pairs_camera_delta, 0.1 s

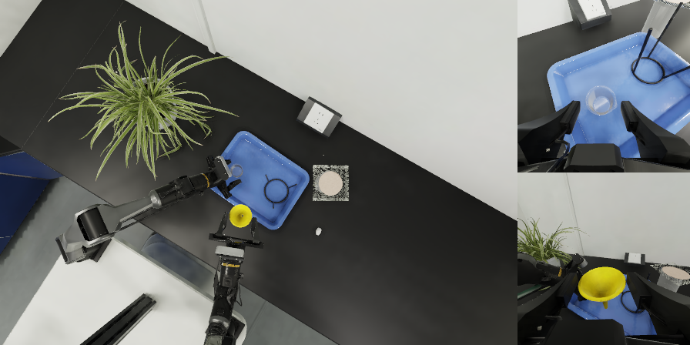R -57 140 895, 16 -96 21, 99 16 -2, 68. L -96 -1 1074, 63 -23 74, 44 89 -10, 63. Camera 1126, 0 -12 -99

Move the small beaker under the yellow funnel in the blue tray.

R: position x=+0 y=+0 z=+0 rotation rx=+0.0 ry=+0.1 rz=+0.0 grip=-5 | L: position x=-41 y=+7 z=-34 rotation rx=+0.6 ry=+0.5 rz=-0.6 grip=+1
